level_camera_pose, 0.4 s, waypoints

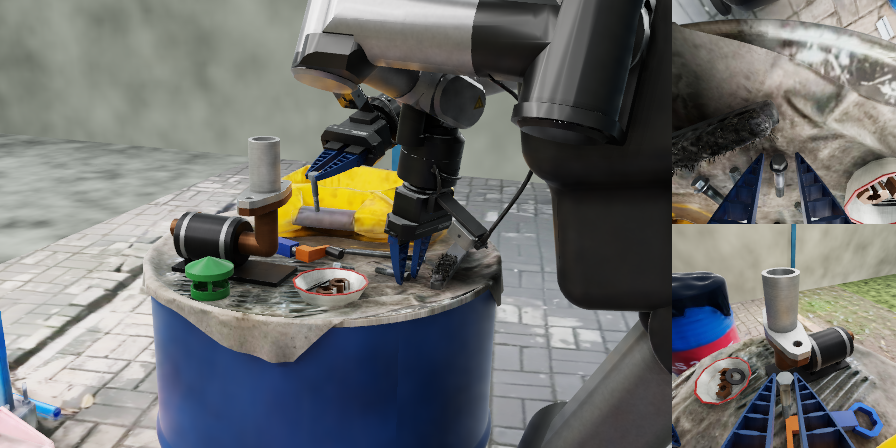R -30 288 1207, -65 34 -68, -72 0 69, 17. L 109 419 1111, -10 99 10, -67 0 -74, 30. Camera 430, 0 29 96, 100 0 0
R492572552435534432428500569017 L527605528490599510433500426030

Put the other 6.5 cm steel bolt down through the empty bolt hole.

R492572552435534432428500569000 L528605528489599510433500426000
